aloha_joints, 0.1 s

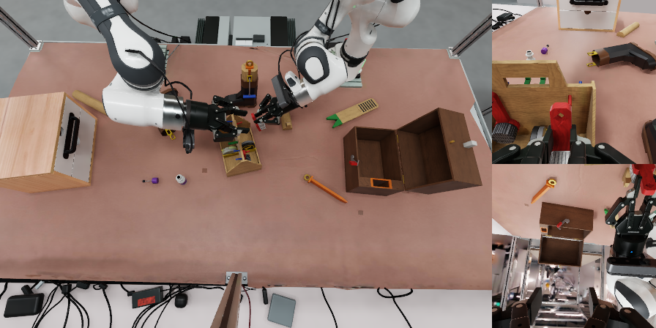R joints 19 18 17 -104 81 128 62, 513 24 375, -8 93 -35, -99 -11 -6, 58. L joints -21 9 -24 -137 -122 154 147, 378 68 169, 19 -79 -58, -97 -23 0, 22. Camera 836 32 936, -32 -1 -95, -2 100 0
[-0.374, 0.164, -0.421, -2.393, -2.131, 2.683, 2.566, 0.25, 0.323, 0.311, 0.298, -1.819, 1.415, 2.242, 1.074, 0.66]

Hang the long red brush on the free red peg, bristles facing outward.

[-0.407, 0.244, -0.418, -2.337, -2.219, 2.734, 2.653, 0.00, 0.324, 0.323, 0.299, -1.807, 1.413, 2.243, 1.078, 0.66]
